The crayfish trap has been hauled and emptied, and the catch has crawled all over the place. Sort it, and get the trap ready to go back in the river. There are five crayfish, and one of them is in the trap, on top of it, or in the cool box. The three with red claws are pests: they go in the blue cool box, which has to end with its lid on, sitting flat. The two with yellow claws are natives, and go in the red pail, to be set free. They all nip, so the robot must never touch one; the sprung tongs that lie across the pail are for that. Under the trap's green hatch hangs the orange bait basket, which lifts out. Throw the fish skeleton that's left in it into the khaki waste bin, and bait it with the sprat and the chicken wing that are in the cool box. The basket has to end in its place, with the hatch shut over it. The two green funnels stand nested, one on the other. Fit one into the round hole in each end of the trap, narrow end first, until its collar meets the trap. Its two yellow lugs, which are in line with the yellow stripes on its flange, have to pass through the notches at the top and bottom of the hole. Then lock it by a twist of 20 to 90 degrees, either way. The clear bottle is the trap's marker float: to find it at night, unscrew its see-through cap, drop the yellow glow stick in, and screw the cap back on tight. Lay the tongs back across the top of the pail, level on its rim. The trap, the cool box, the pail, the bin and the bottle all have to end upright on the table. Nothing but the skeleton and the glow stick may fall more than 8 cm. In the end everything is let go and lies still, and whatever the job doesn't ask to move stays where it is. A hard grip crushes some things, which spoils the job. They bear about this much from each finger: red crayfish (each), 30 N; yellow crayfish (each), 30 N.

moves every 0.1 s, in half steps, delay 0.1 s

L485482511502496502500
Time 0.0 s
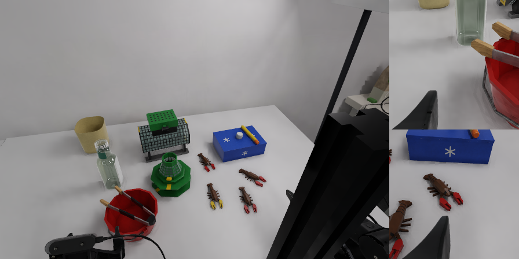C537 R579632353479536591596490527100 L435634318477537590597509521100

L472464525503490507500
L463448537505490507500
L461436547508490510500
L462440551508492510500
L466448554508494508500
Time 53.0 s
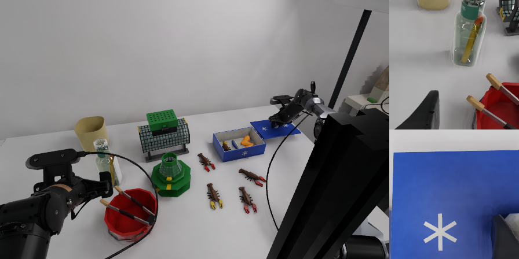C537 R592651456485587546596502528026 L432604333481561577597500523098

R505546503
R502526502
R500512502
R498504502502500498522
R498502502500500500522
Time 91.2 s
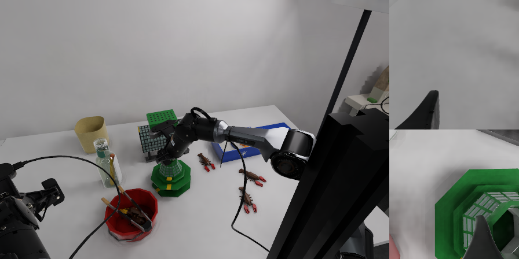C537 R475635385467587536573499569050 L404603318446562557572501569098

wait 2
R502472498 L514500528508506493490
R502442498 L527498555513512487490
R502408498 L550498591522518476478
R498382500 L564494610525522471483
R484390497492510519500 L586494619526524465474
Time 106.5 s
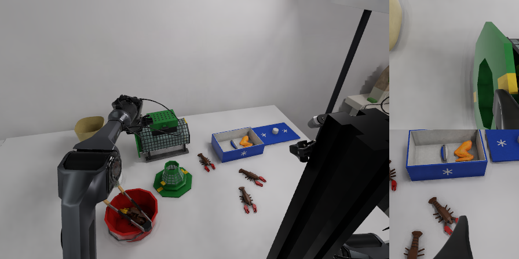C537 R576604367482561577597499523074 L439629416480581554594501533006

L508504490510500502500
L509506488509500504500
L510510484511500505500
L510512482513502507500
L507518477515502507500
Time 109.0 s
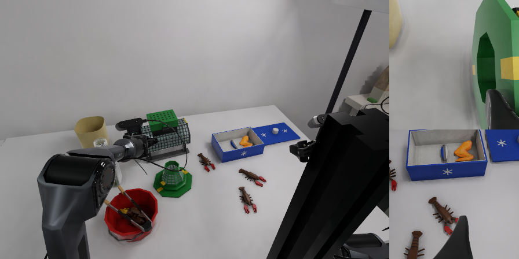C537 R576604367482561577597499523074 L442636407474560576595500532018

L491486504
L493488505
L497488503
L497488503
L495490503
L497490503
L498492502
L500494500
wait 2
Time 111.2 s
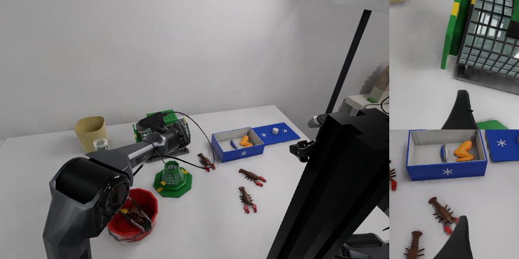C537 R576604367482561577597499523074 L465625391460569561580494559061

L549528443477482495508
L537524455482488498500
L523520470487494501500
L512518482491496502500
L506516491494498501500
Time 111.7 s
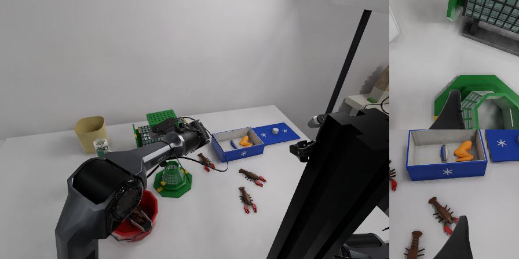C537 R576604367482561577597499523074 L474627382457576549574498567070

L504516493
L504516493
L503516495
L503514495
L503510495
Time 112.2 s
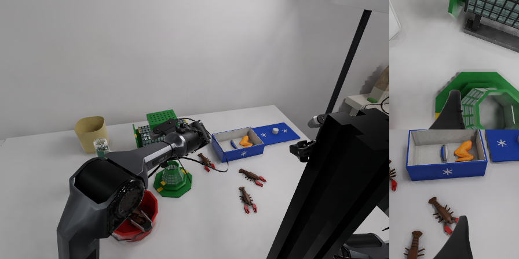C537 R576604367482561577597499523074 L474628382457577548573498568070

L501504496
hold
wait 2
L504526501
L507554504
L511568506
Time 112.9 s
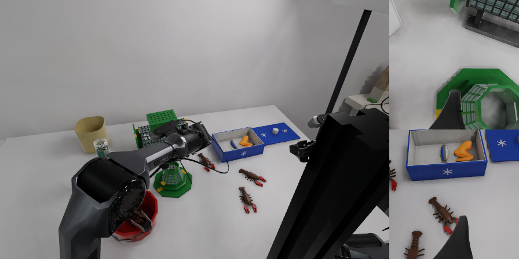C537 R576604367482561577597499523074 L474631381456577546572500569070

L512570513
L511558515
L509548516
L506530511
L504514509
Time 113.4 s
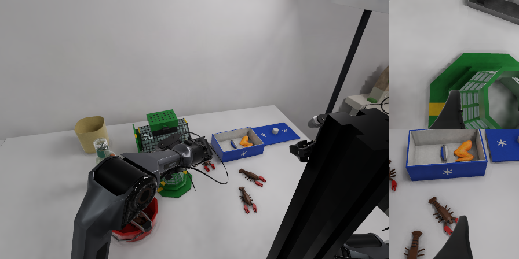C537 R576604367482561577597499523074 L476643382456578545572500569070

L503504507
L501500506
L501500504502504500494
L501500504502504500494
L501500504502504500488
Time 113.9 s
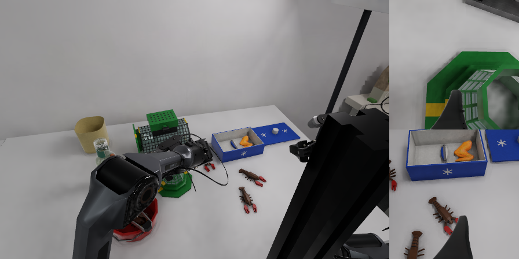C537 R576604367482561577597499523074 L476645382457577546572500569066

L502498502502502500488
L500498502500502500488
L500498500500500500488
L498498500500500500488
L498498500500500500488
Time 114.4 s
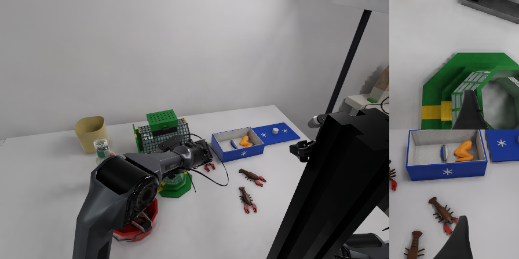C537 R576604367482561577597499523074 L476645383457577547573499568050

L498500500500500502494
L498500498500500502494
L498498500500500500494
L498498500500500500504
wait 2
R481492520498498510494 L498470498
R460486540496498518494 L498440498
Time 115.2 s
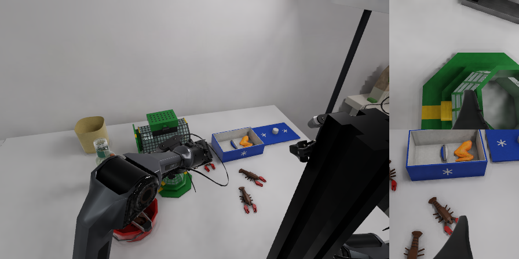C537 R576604367482561577597499523073 L476645383457577547574499568050

R430478566493498531488 L498410498
R408474584491500541488 L502386502
R388480592486502544488 L525418506498504479500
R373488591484502546488 L550458505494512462500
R363498580482502543488 L572492510494516445500
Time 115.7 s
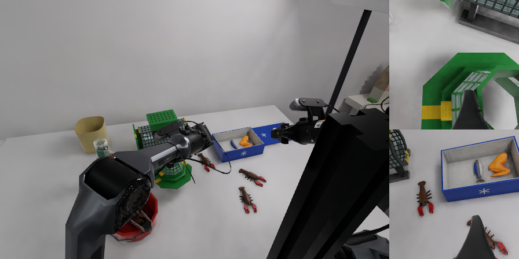C537 R560602380467561572594522524054 L477631382460579546575499567050

R364506570483502539488 L582504518496518436500
R378514553484502533488 L587492532505516429500
R392512542485502530488 L590476538512514429500
R418510529489500522488 L584456547520508429500
R436508521492500517492 L577444552524504429500
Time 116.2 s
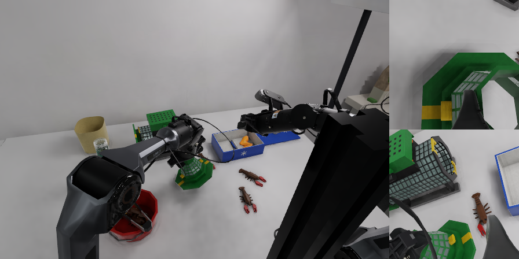C537 R536605392454561564587545520031 L492634385499590544574471560050

R462504512495502511500 L560426560530498431500
R479500510499502506500 L548410568536494432500
R490496508 L530404568536490440500
R492496507 L516402567536486449500
R494498507 L504414556531486460500
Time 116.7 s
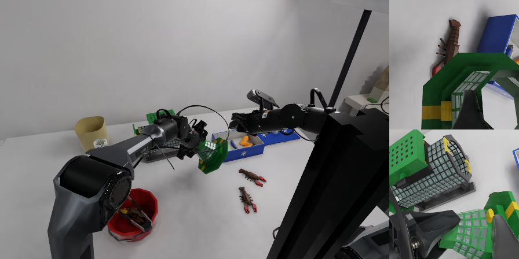C537 R530606393451560563584551517026 L501625394532575557554436554050

R494498507 L498424547525486469500
R497500505 L497440532519490480500
R497500503 L497452522515492487500
L498458516512494490500
L498460516512496490500
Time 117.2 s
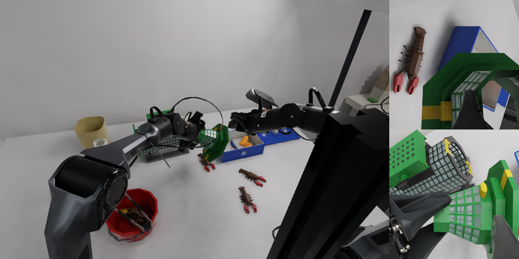C537 R529606394451560563584551518026 L501619399538566565542426552050

L498462516512496490500
L498460516512496492500
L499466512510496494500
L500476508507498495500
L501484506
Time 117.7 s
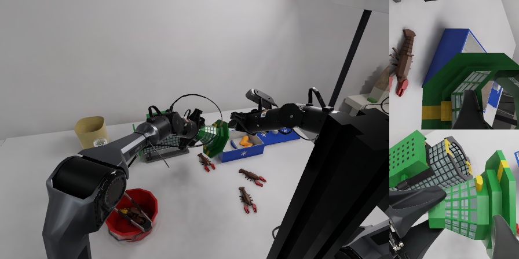C537 R529606394451560563584551518026 L501616400539563567540423549050

L501490506
L499494504
hold
hold
hold
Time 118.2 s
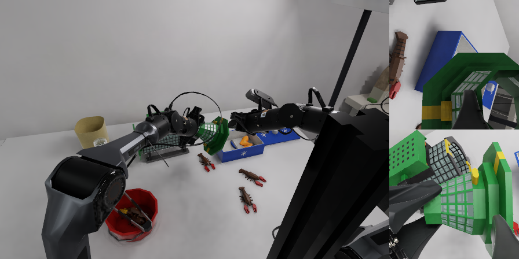C537 R529606394451560563584551518026 L501615401539561569538421548050

hold
R493512513
R484524525
R481528531
R479524530
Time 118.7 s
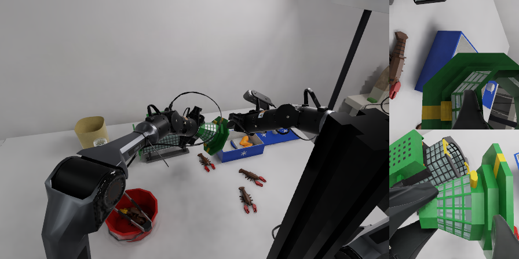C537 R528609397451560563585549518026 L501615401540561569539421548050

R480518526
R479516522
R485510513
R493504505
hold
